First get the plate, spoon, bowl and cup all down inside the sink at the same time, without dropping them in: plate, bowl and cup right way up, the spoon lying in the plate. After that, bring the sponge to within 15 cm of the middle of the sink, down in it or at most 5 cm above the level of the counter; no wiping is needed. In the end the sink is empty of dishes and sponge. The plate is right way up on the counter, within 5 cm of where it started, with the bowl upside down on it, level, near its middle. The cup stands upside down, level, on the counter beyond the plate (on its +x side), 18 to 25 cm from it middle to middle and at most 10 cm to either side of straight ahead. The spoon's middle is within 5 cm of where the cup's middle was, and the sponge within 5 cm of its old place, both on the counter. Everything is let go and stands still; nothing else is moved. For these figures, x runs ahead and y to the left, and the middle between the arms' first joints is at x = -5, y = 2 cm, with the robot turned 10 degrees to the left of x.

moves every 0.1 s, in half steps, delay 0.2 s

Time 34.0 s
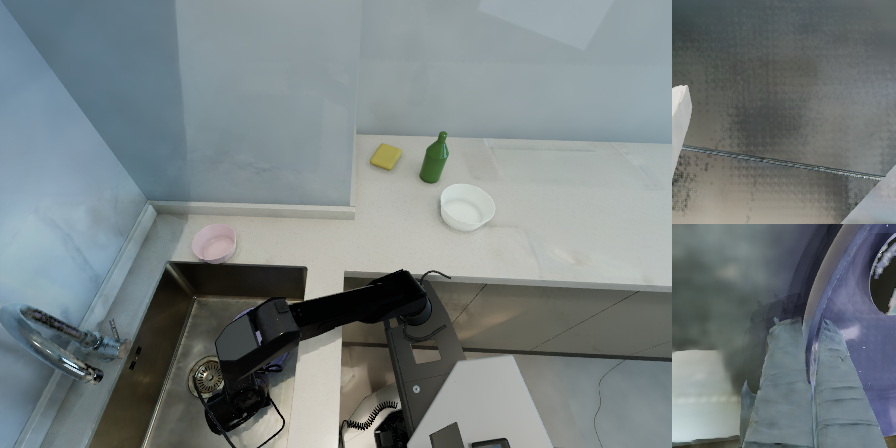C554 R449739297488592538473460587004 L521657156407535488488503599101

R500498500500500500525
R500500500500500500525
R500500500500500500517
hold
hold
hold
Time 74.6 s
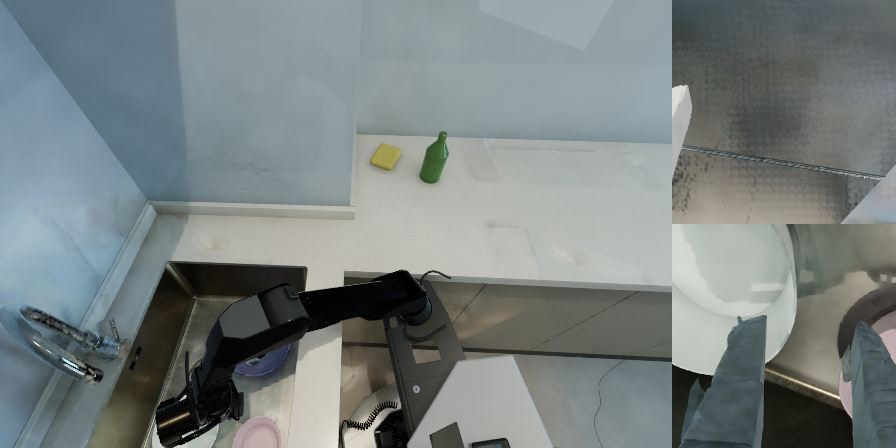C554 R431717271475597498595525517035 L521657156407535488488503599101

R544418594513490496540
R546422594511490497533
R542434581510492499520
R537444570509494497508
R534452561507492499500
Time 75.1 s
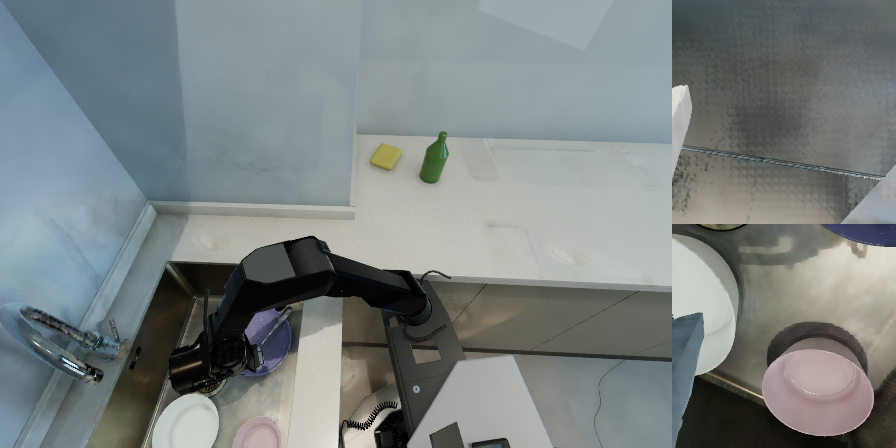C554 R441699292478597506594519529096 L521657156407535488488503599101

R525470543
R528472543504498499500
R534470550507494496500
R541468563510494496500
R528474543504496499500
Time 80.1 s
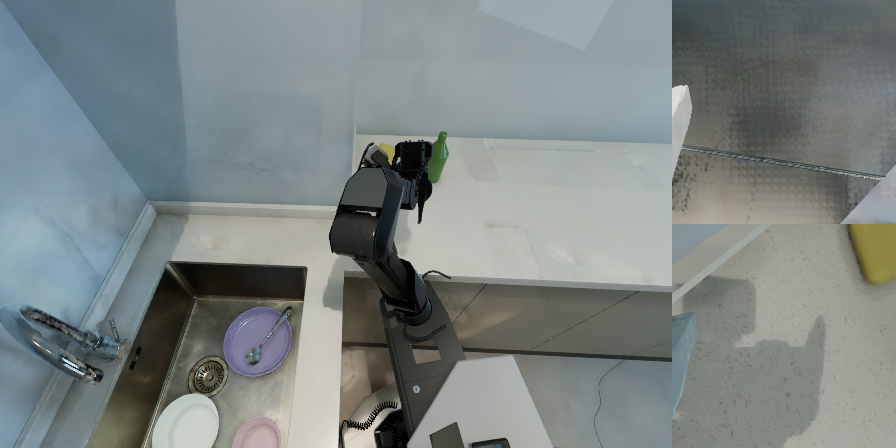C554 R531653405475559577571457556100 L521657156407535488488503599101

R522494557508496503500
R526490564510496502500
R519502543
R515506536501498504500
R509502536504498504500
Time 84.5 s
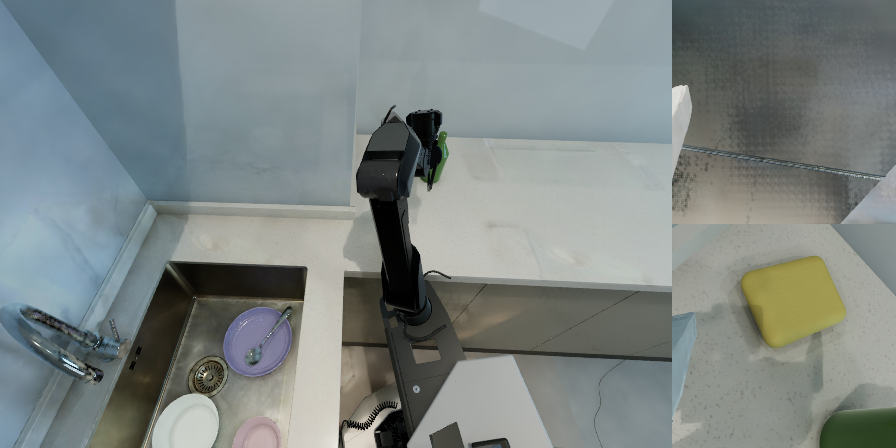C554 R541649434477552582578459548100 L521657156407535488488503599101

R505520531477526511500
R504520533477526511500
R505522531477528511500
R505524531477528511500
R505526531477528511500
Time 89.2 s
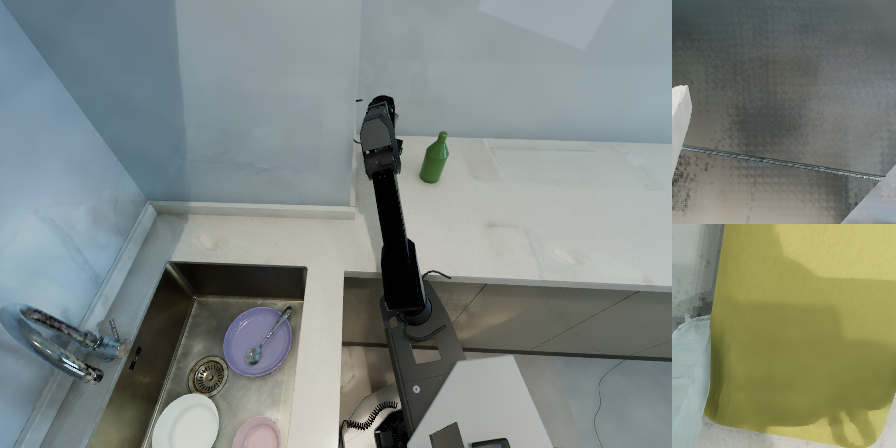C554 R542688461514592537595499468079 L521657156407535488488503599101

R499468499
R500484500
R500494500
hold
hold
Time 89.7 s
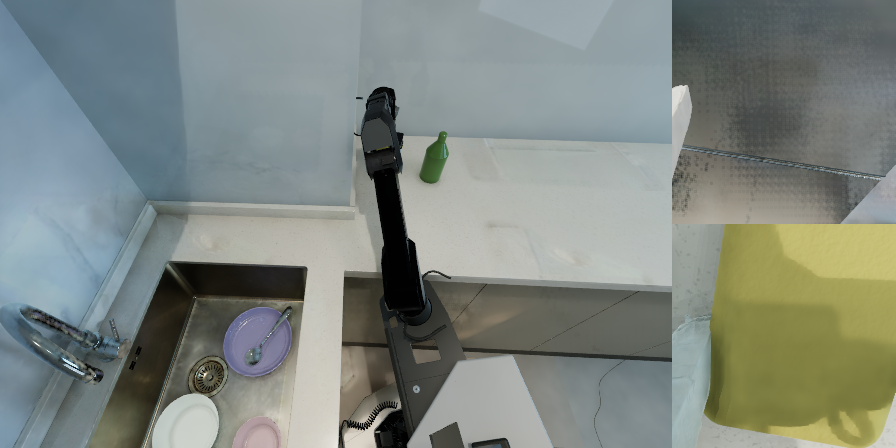C554 R542681461514591538595499468079 L521657156407535488488503599101

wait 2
R505486482
R506476463500498503490
R510468441500498506490
R510462432501498507490
R508462434500498506490
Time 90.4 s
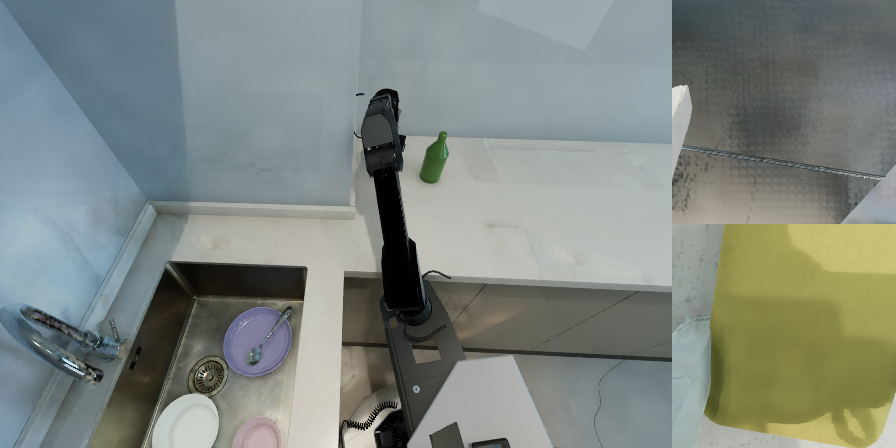C554 R543681456512593536595500469079 L521657156407535488488503599101

R504466435501498504490
R500472431503498506490
R500476422501498507490
R498478449
R494478450
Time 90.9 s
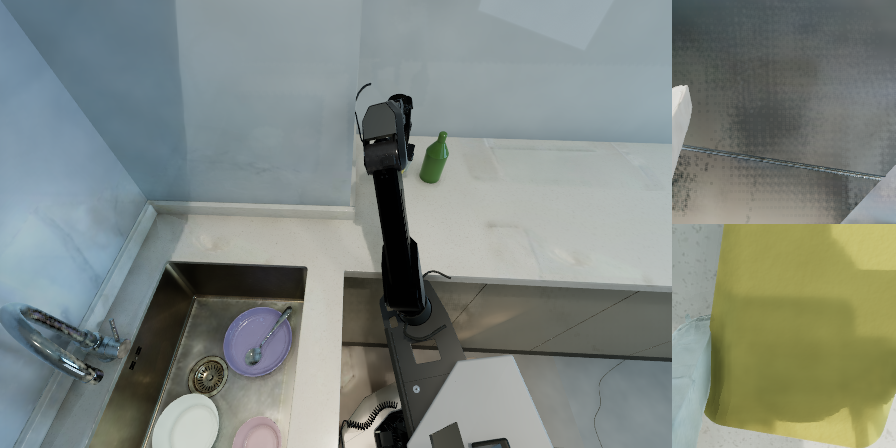C554 R545676439506594534595505470079 L521657156407535488488503599101

R490482440
R487484421
R491482450
R485482453507500499490
R481486443506500497490
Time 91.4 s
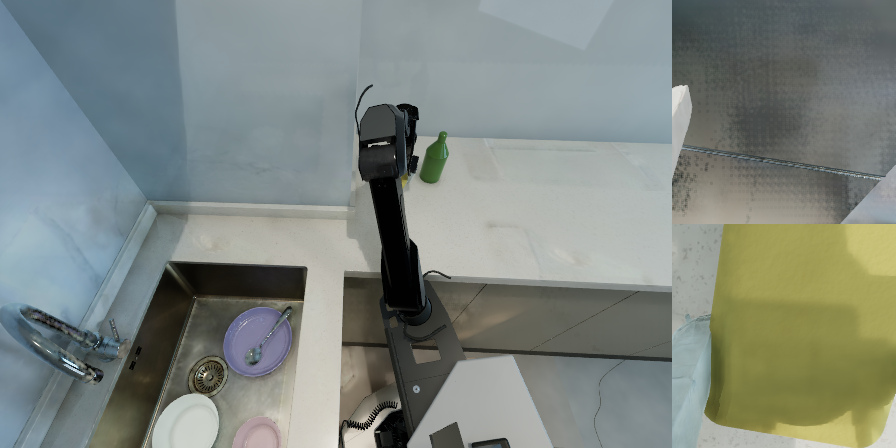C554 R544674424505594534595506470079 L521657156407535488488503599101

R477490422
R482486450
R478486452507500496490
R473490443506500494490
R465494426503498494490
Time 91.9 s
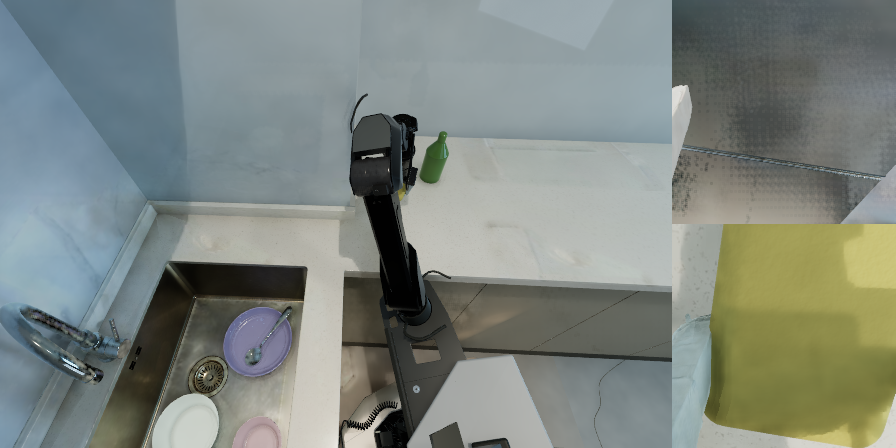C554 R541672411506593536595506469079 L521657156407535488488503599101

R474490453504498496490
R470490454504498496490
R466492447503498494490
R457494433502498493490
R468492456
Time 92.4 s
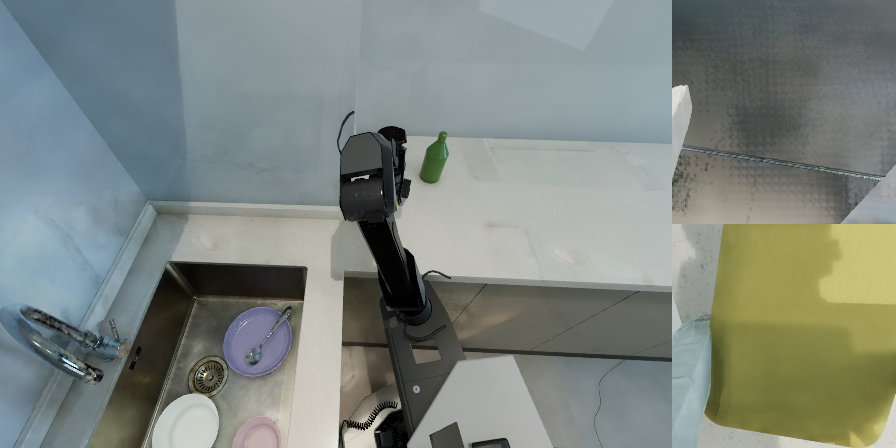C554 R535672398509592538595503469078 L521657156407535488488503599101

R464494457503496497490
R458496448501496496490
R450496437501494496490
R464494457503494497490
R464496460500494497490
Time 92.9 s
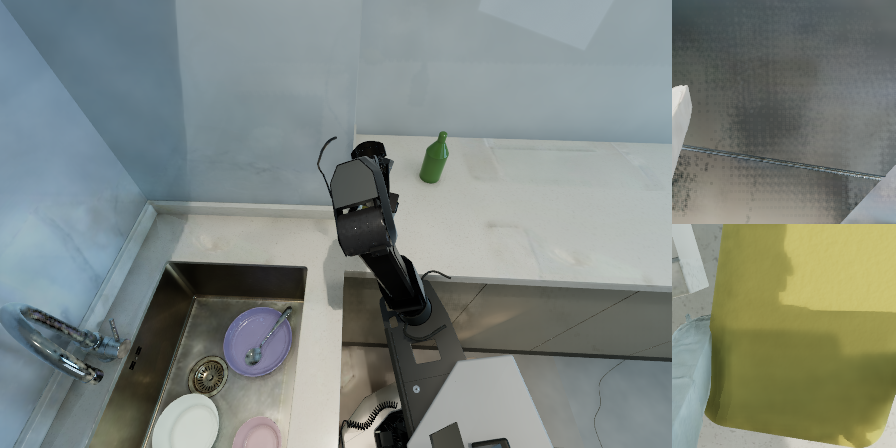C554 R526671386513592537595500469078 L521657156407535488488503599101

R456500451499496496490
R444502442499492496490
R460498461500490497490
R458500462499490499490
R453502457499492499490
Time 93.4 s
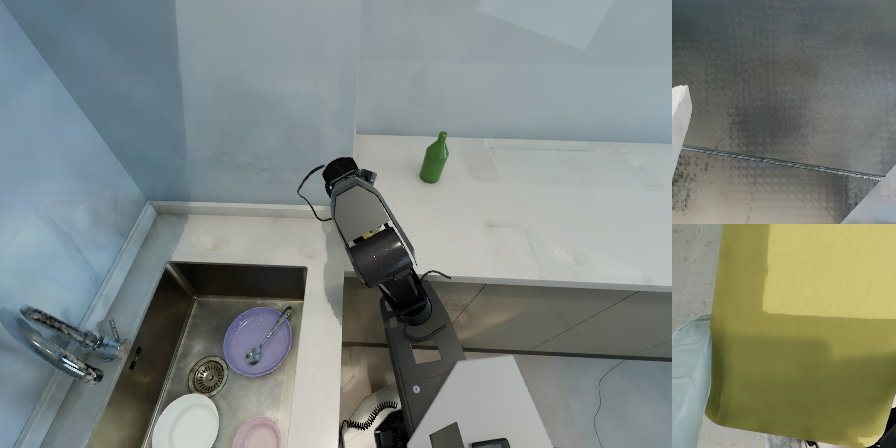C554 R516671375514592537596497471078 L521657156407535488488503599101

R440506449497486497490
R457502467499490499490
R455504465496488499490
R450504460497490497490
R439508451497486497490
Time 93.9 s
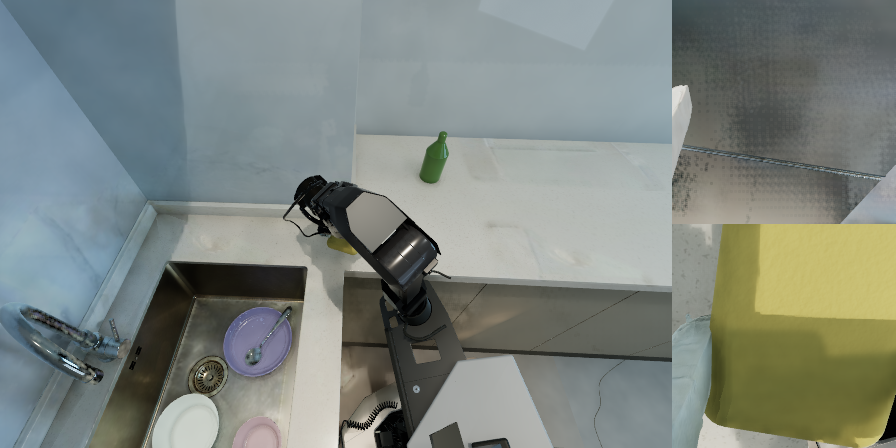C554 R506672365514592536597495476078 L521657156407535488488503599101

R457506467497488497490
R458508465496488499490
R451510461499490499490
R439512451497486497490
R458510465497490497490
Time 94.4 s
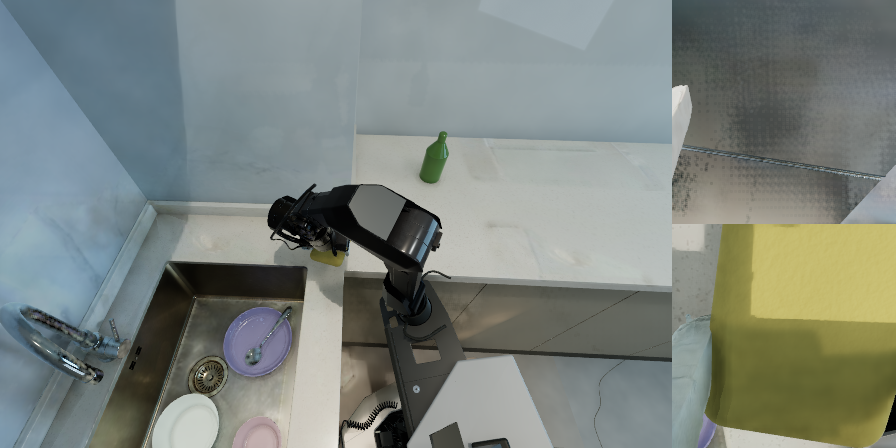C554 R494673356512593536598494482078 L521657156407535488488503599101

R460512467497490497490
R454514461500490497490
R440516449499486496490
R461514465499490496490
R461518465499490496490
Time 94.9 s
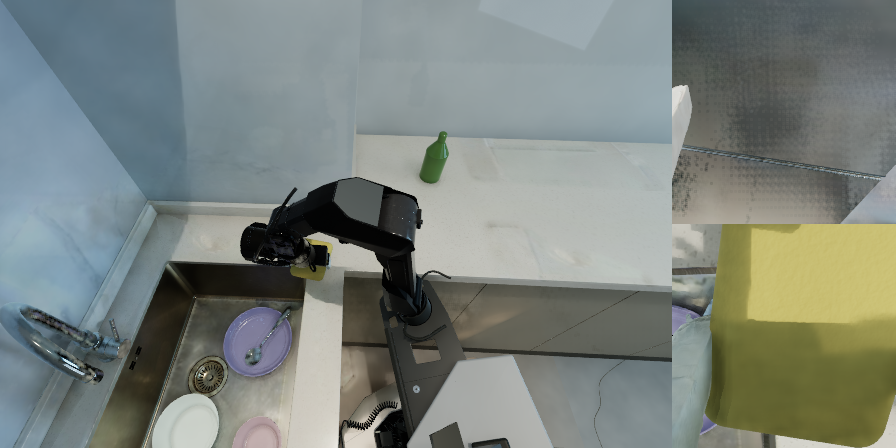C554 R482675347509593536599494489078 L521657156407535488488503599101

R455518460500490497490
R443522449499488499490
R462518467500492497490
R464520465500490497490
R457520458501490499490
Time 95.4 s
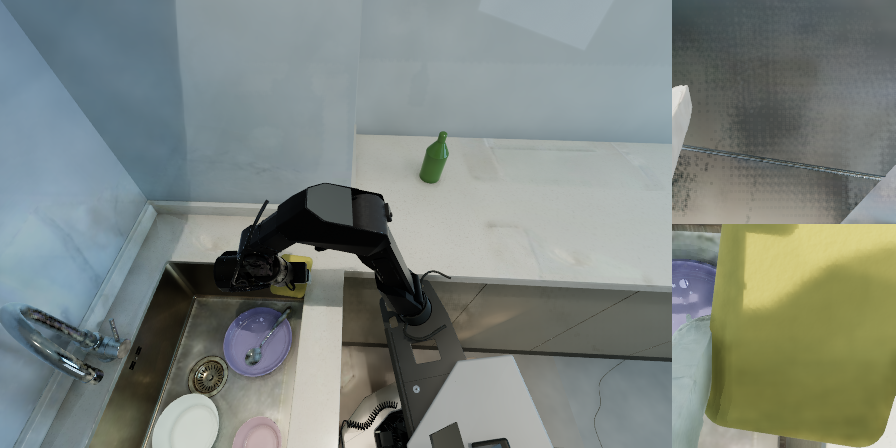C554 R471678337507593536600494497078 L521657156407535488488503599101

R446522447503488500490
R465520464501492499490
R464524463501490499490
R457524458503490500490
R446528447501488501490
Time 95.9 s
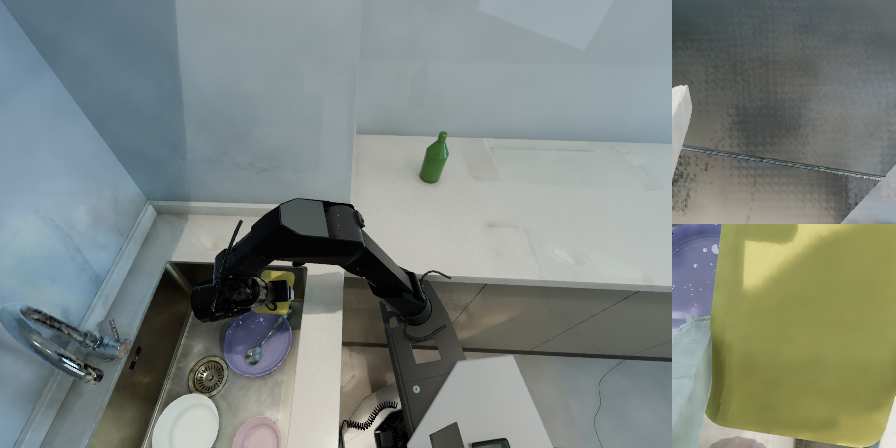C554 R461681328504593538600494504078 L521657156407535488488503599101

R467524463501492499490
R468528464501492499490
R460530458501490501490
R453532451501488504490
R471526467503492500490
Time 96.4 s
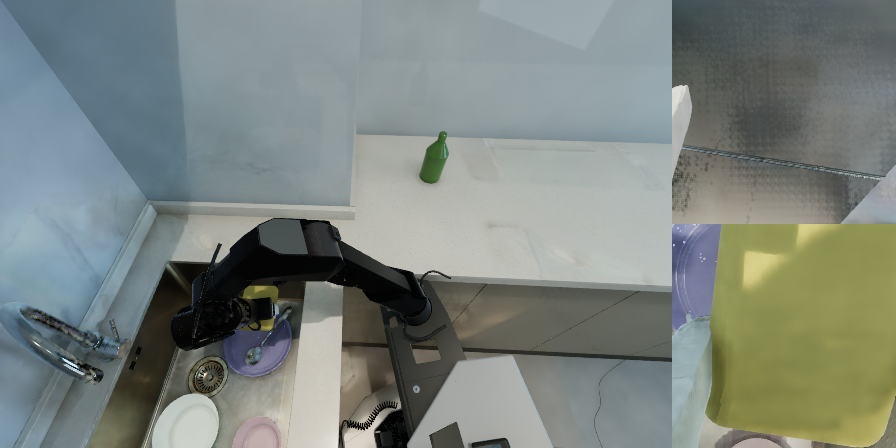C554 R451685319499592539599496511078 L521657156407535488488503599101

R479526473503494500490
R479526476501494501490
R481526477
R483524480501496501490
R488520484
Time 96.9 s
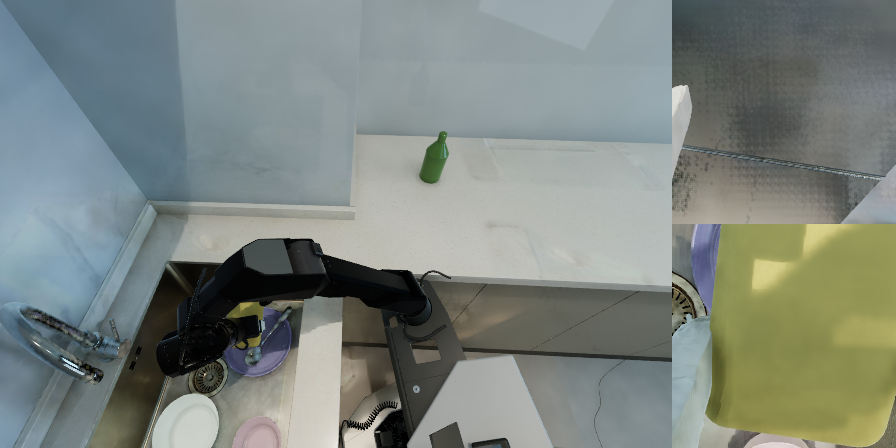C554 R444691312495592539598498517078 L521657156407535488488503599101

R493514490
R494512494501498501490
R496514496
R497516494
R499518496
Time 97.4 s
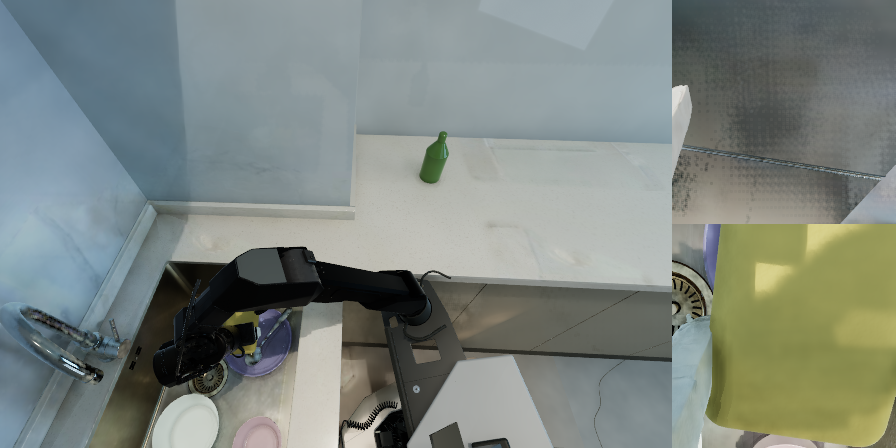C554 R441694309493592539598500519078 L521657156407535488488503599101

R497518494
R499512496
R500508497
hold
hold
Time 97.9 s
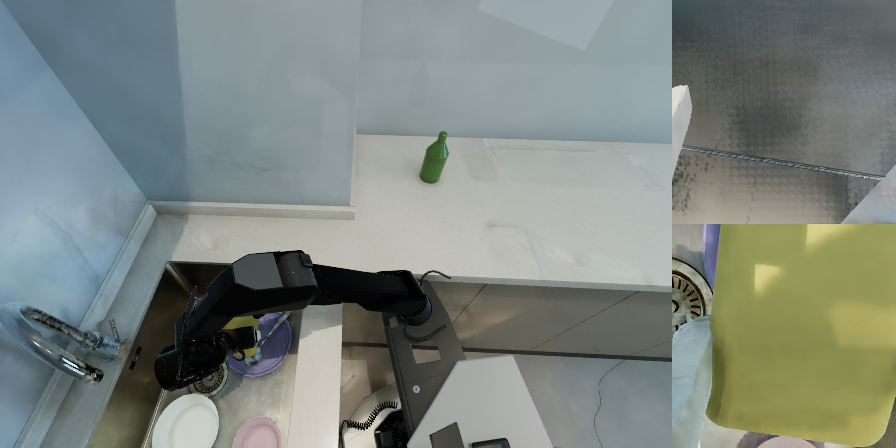C554 R441697308493592540598499520078 L521657156407535488488503599101

hold
R507482507
R515464516499502499490
R531454532497506497490
R542454546497508497490
R546458550499510496490
R546460550497510497490
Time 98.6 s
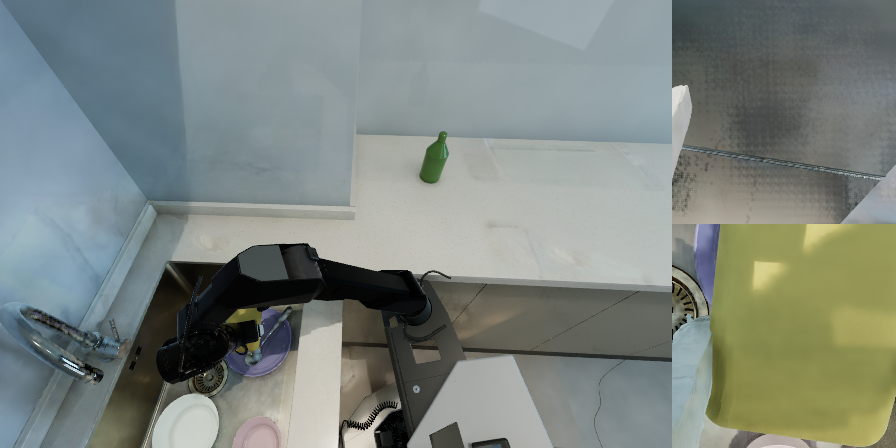C554 R444692312495592539598497518078 L521657156407535488488503599101

R549464550496510499490
R554466553499510499490
R536472537499508501490
R538474536499508501490
R545476543497508500490
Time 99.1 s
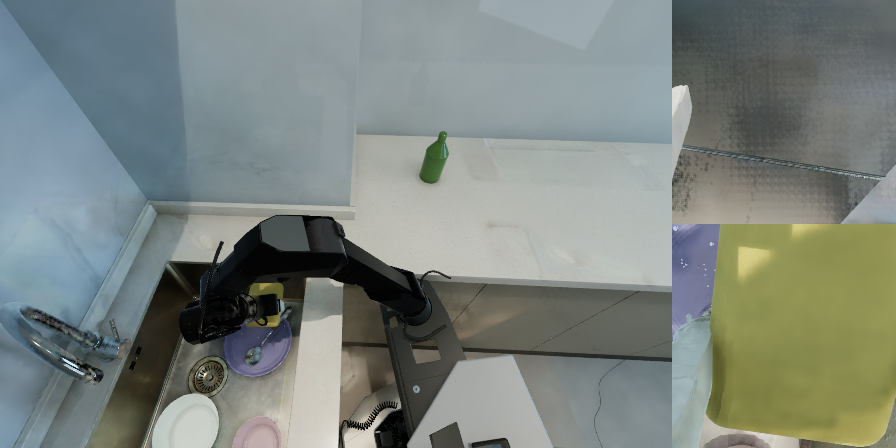C554 R456686324503592539599493511077 L521657156407535488488503599101

R556472552499510499490
R539476537499508501490
R539478535497508503490
R547480540497508503490
R559476552500510503490
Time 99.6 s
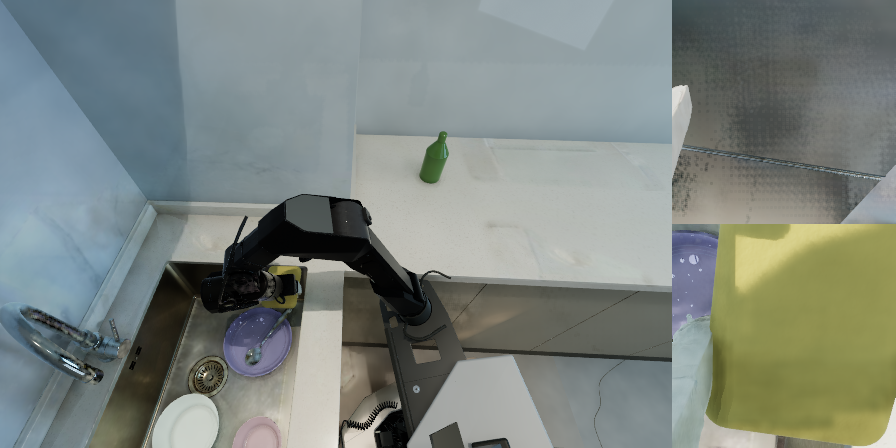C554 R466681333506593537600491505077 L521657156407535488488503599101

R540480536500508503490
R542480535500510503490
R549482539500510503490
R561482549501512501490
R542484535501508504490
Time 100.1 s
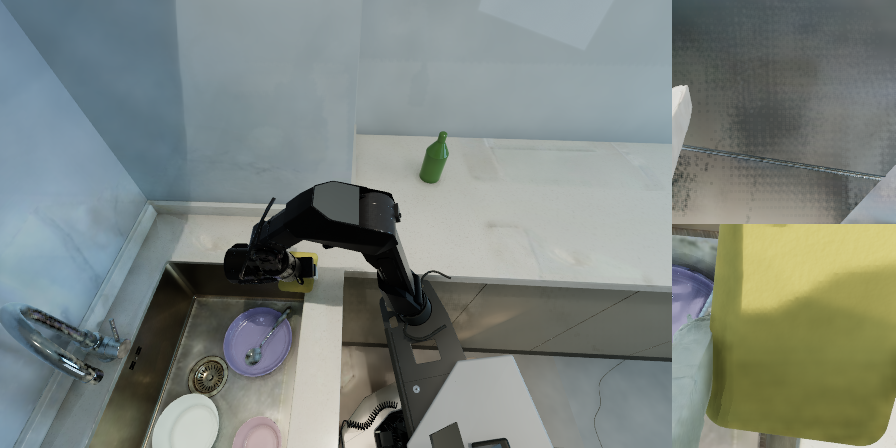C554 R477678342509593535600491499077 L521657156407535488488503599101

R543484533501510504490
R552486539501510504490
R563484548503512503490
R543488533503510503490
R543488533506512503490
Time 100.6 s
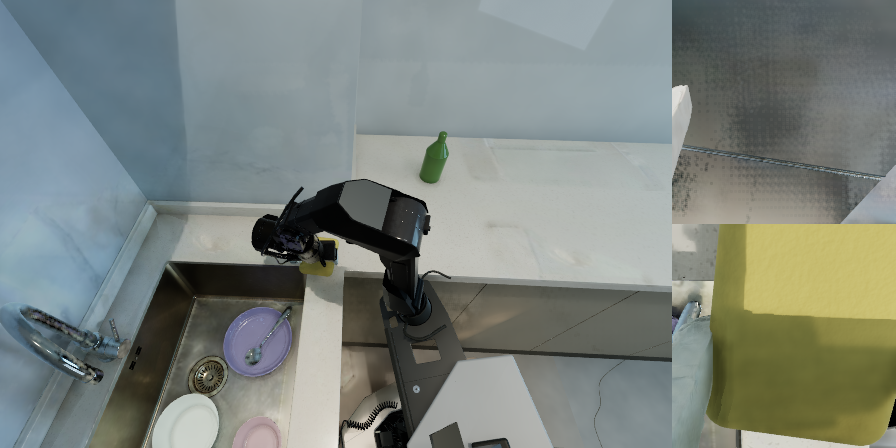C554 R490675352511593535599491493077 L521657156407535488488503599101

R552490539503510503490
R564488546506514503490
R546490533506512503490
R546492533506510503490
R552492542504508504490
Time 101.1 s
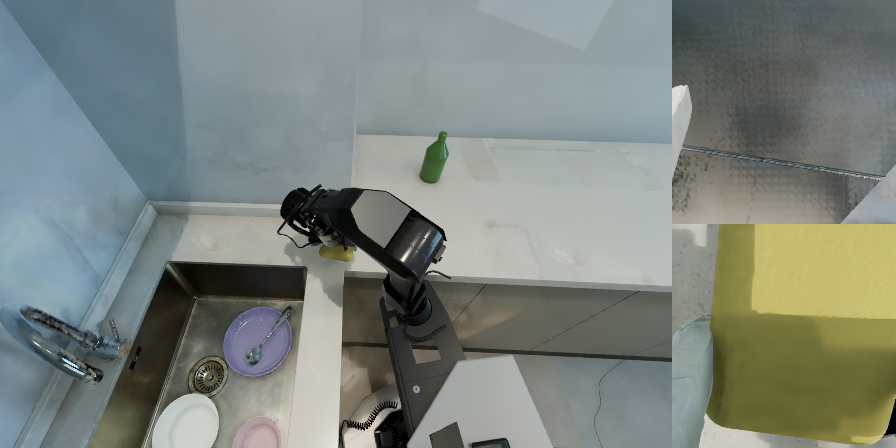C554 R502673361513592536599492485077 L521657156407535488488503599101

R564490549506514503490
R546492536506512503490
R542496538506510503490
R547498546503506503490
R558498555503510503490
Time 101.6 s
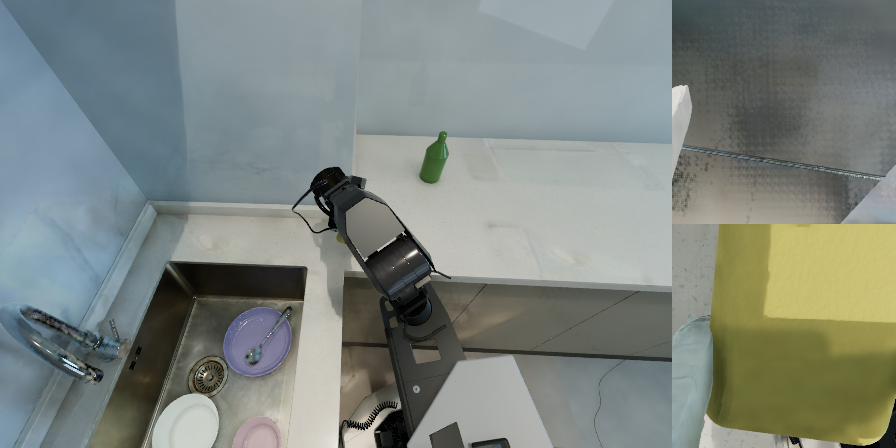C554 R513671371512591539598496480077 L521657156407535488488503599101

R543502539501510501490
R540504539499508501490
R542504549500502503490
R551504562500506503490
R537506544500506503490
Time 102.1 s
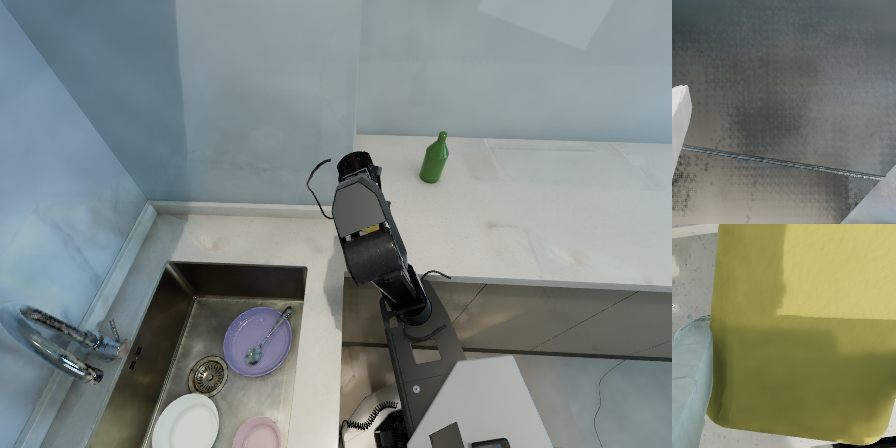C554 R523671381511591540598498478077 L521657156407535488488503599101

R535506547499504504490
R536506554
R544506569499502504490
R533508546496502504490
R530510549496502504490
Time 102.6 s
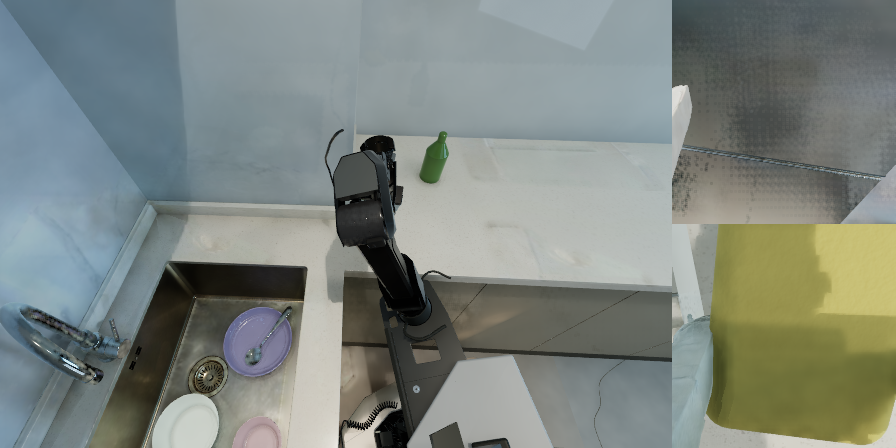C554 R531670395509591542598500478077 L521657156407535488488503599101

R529508558497500506490
R534510570497500506490
R527512549
R523516550496500504490
R520516561
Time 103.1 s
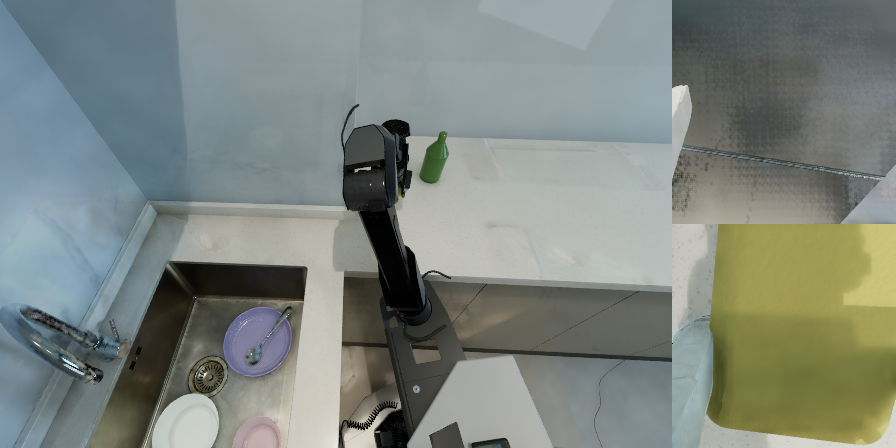C554 R538671409506591541598503479077 L521657156407535488488503599101

R523514575497498503490
R518516550
R518520550
R513520560496500501490
R513518577499498501490
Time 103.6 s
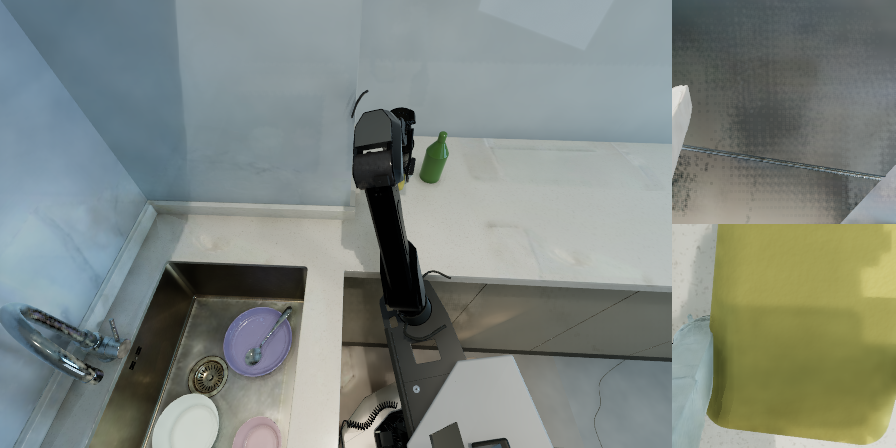C554 R541672422504591541598505481077 L521657156407535488488503599101

R510520551
R508524551
R503524561494498500490
R503522578
R505526551
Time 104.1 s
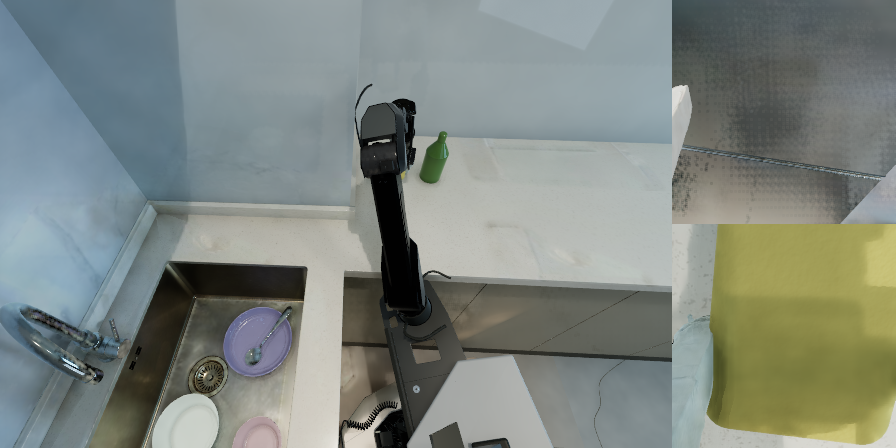C554 R544675437503592540598505481077 L521657156407535488488503599101

R503532550497500497490
R499532557497502494490
R495530566
R496530542
R502534531497502497490
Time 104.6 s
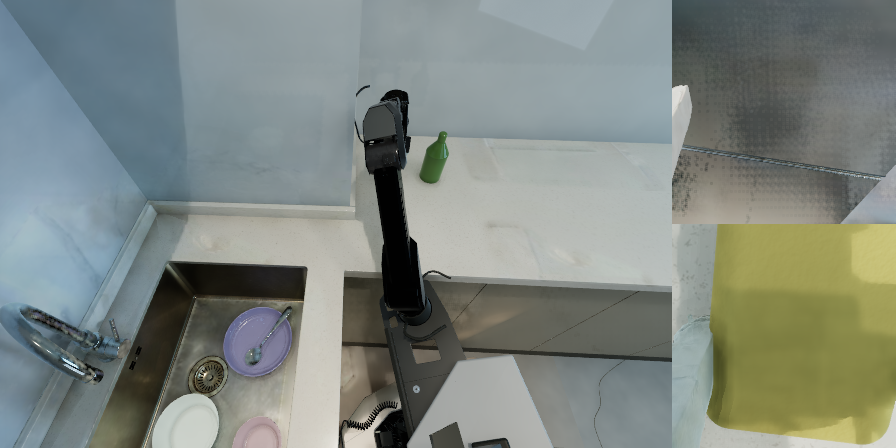C554 R543678452505591541598502483077 L521657156407535488488503599101

R501532527
R497528525
R500526520
R503522514
R501520507
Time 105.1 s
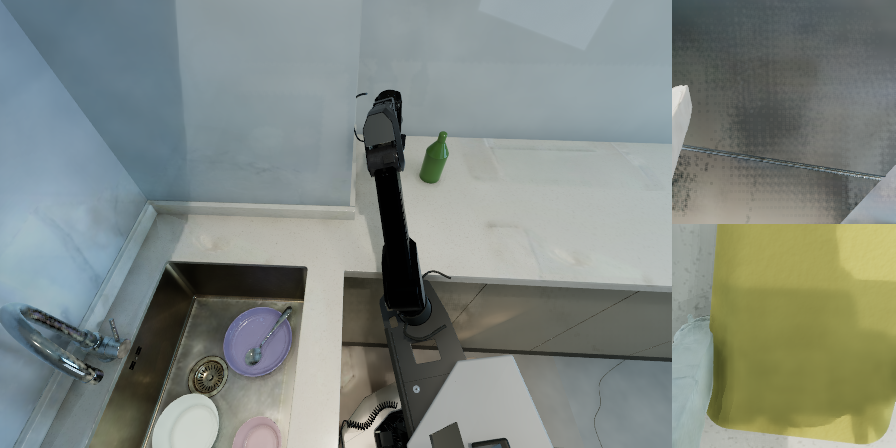C554 R542683460506591540598501483077 L521657156407535488488503599101

R501520501
R500520500
R500518500
R499518499
R499512499
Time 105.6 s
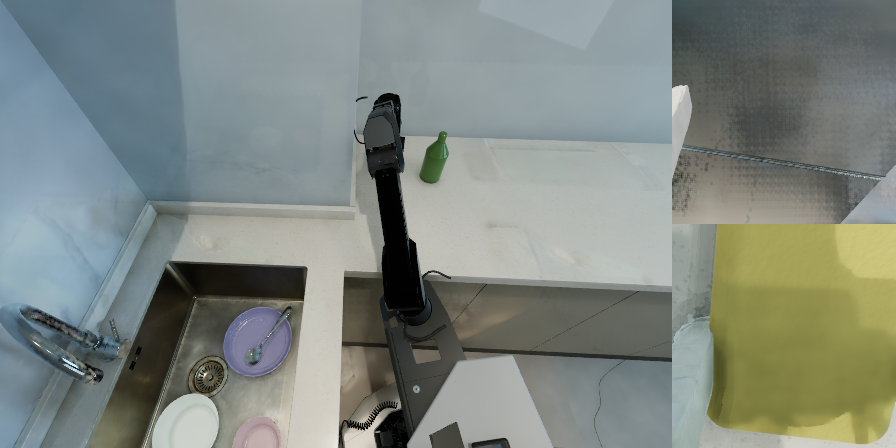C554 R543686462506591540598501482077 L521657156407535488488503599101

R500506497
hold
hold
hold
hold
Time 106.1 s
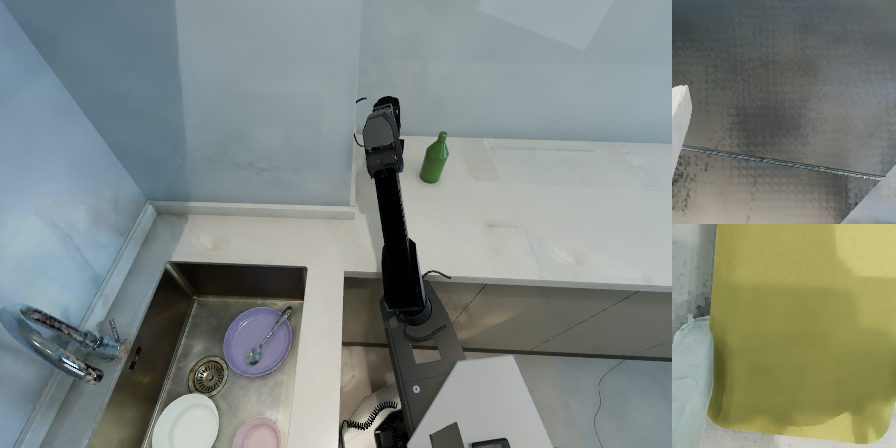C554 R542689462506592539598501482077 L521657156407535488488503599101

R500500500501500499525
R500500500501500499525
R497498500500500500521
hold
hold
hold
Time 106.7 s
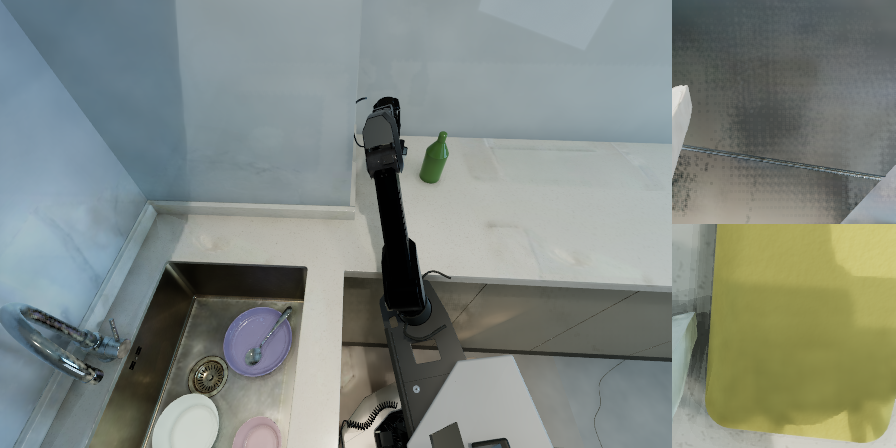C554 R543689462507591540598500482100 L521657156407535488488503599101

hold
hold
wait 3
R501478496
R500458492
R502440462499494501500
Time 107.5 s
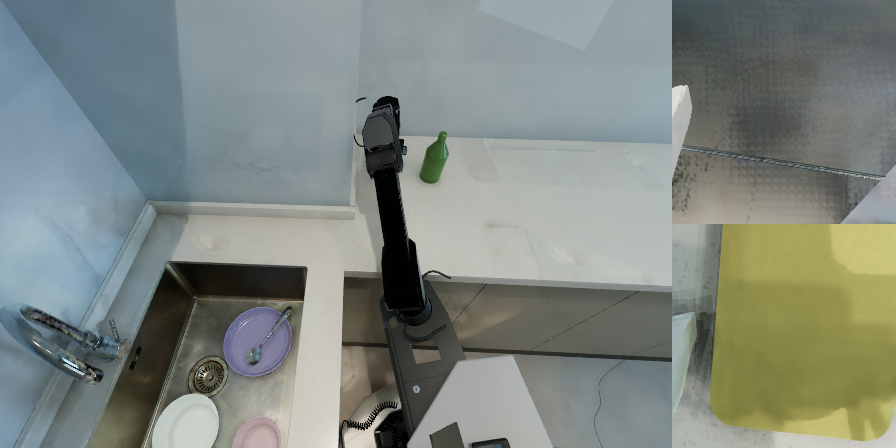C554 R542689462507592539598500482100 L521657156407535488488503599101

R505428434500490503500
R504436418500490503500
R500446425503488503500
R496458426501486504500
R497470448503492503500
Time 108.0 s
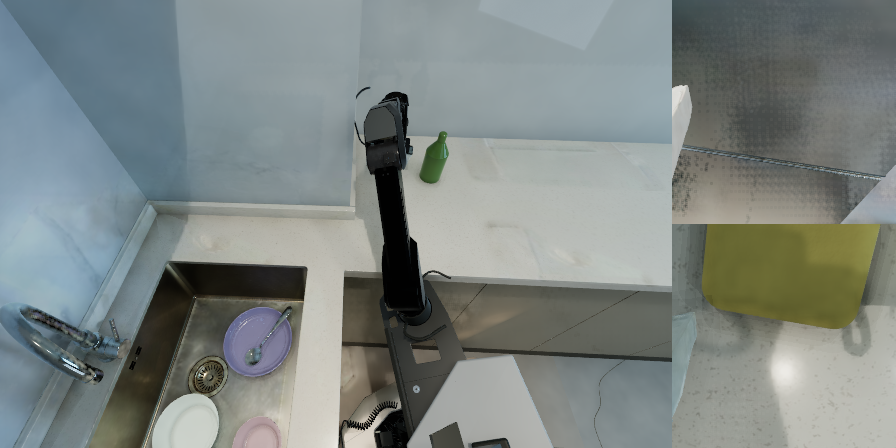C554 R543679449503593536599501488100 L521657156407535488488503599101

R499476448504494501460
R495482438503490500460
R494482422501490501460
R495482446504492501461
R494482448506492500473
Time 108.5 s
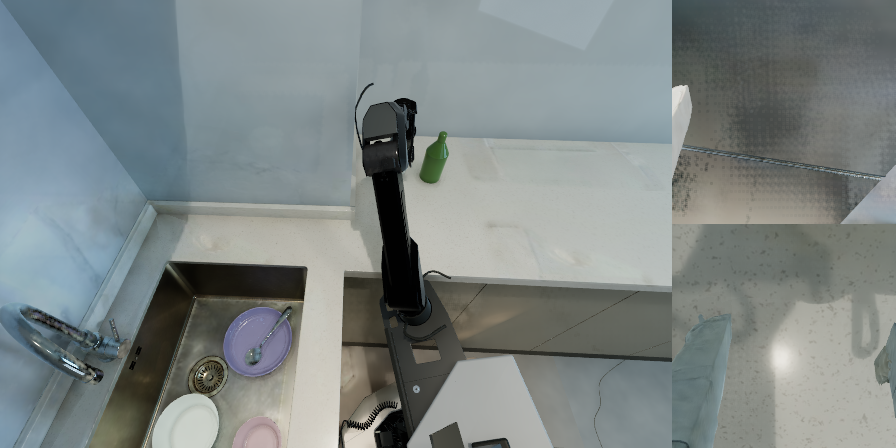C554 R543676433498594535600503497062 L521657156407535488488503599101

R490486438506490497489
R489488422503490497500
R490484446504492499500
R487486449507492499500
R483490439507488496500
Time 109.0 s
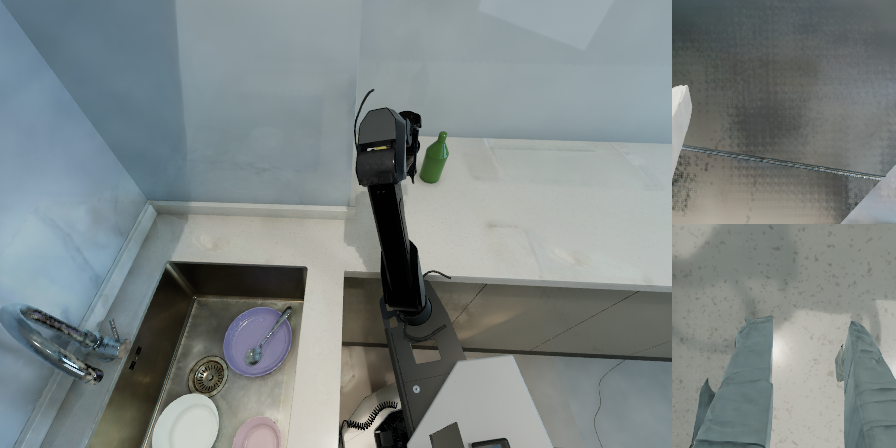C554 R541675418496593536600503504029 L521657156407535488488503599101

R480494422504488496500
R484490449506492497500
R480490450506490497500
R477492442506488497500
R472494427504486496500
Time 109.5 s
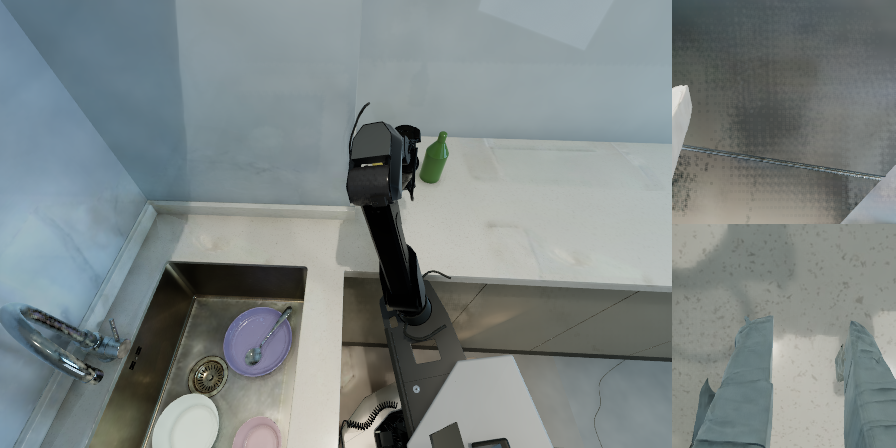C554 R537674404495592538599500512029 L521657156407535488488503599101

R478492449506490497500
R471494453507488496500
R466498444506484494500
R459500431502480493500
R471496453503486494500
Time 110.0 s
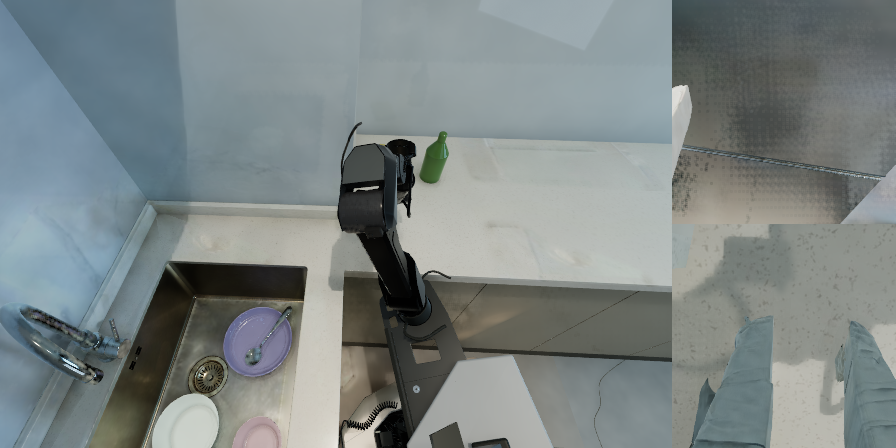C554 R532674391494592539598498521029 L521657156407535488488503599101

R468500456502484493500
R460504447500482492500
R452506438499478493500
R464502457500482494500
R461504460499482493500
